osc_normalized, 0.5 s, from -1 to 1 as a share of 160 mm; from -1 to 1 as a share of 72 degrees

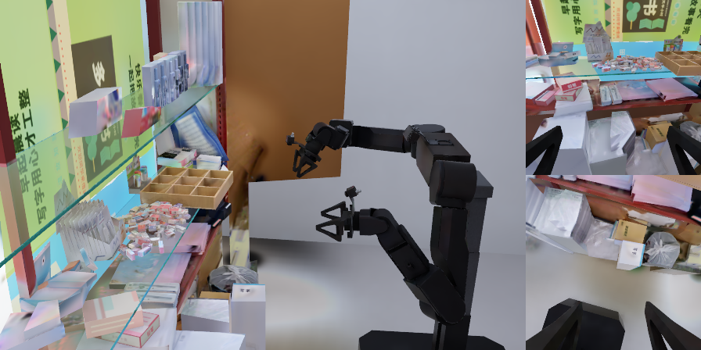R 581 -116 151, 50 14 -85, 27 -96 0, 59. L 496 280 142, 98 -15 -9, -15 -99 0, 99. Base. Camera 541 1721 806, 8 -94 -34, -100 -9 0

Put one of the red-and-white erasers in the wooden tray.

[0.000, 0.000, 0.000, 0.000, 0.000, 0.000, -0.19, 0.000, 0.000, 0.000, 0.000, 0.000, 0.000, -0.99, 0.150, 0.032, 0.000]
